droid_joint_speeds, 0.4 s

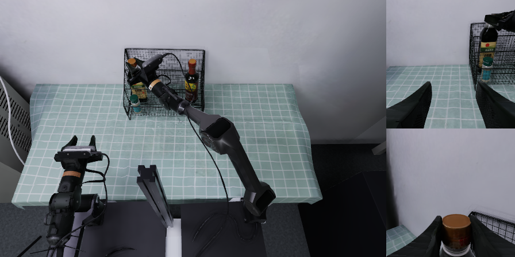R joints 40 136 -112 -1 -28 0, 517 167 274, 73 68 12, 68 -73 0, 32. L joints 0 9 -9 -1 13 2, 193 303 234, 98 5 -17, 4 -100 -6, 52. Camera -177 -48 937, 50 -3 -86, -2 -100 2

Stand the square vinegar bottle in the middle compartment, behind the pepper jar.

[0.00, 0.00, 0.00, 0.00, 0.00, 0.00, 1.00, 0.00, 0.00, 0.00, 0.00, 0.00, 0.00, 0.47]
